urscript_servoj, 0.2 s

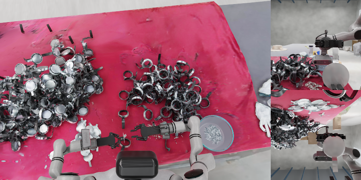R joints 25 112 -85 -48 -66 -102 250, 251 -7 239, -15 99 6, -99 -15 -2, 26. L joints -1 -104 102 63 58 82 -64, 242 60 152, 16 -98 -11, -99 -17 1, 8. Camera -5 2 1340, 42 -2 -91, -2 -100 1
servoj([0.4404, 1.9541, -1.4885, -0.8413, -1.1549, -1.7888, 4.3622]) # right
rq_move(151) # right
servoj([-0.0206, -1.8208, 1.7784, 1.0981, 1.0128, 1.4377, -1.1160]) # left
rq_move(223) # left

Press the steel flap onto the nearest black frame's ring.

servoj([0.4225, 1.9499, -1.5203, -0.8641, -1.1251, -1.7597, 4.3727]) # right
rq_move(150) # right
servoj([-0.0847, -1.8610, 1.7611, 0.9540, 0.9749, 1.5191, -1.0231]) # left
rq_move(255) # left
